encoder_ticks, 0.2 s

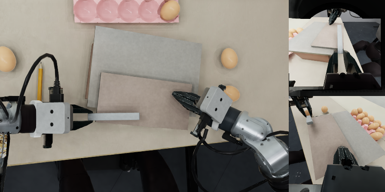R joints -38 -51 25 -17 45 45 25, 311 -63 91, 41 69 -60, 87 -50 1, 0. L joints -41 66 -43 25 -53 -12 -80, 268 122 86, -1 -94 -34, -100 0 4, 14. Camera 305 200 699, 1 -30 -95, 0 -95 30
1614,1470,2329,1855,2566,2556,2334,0,1580,2793,1561,2337,1445,1913,1134,14

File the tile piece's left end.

1618,1470,2340,1858,2566,2568,2334,0,1546,2760,1550,2386,1459,1939,1138,0
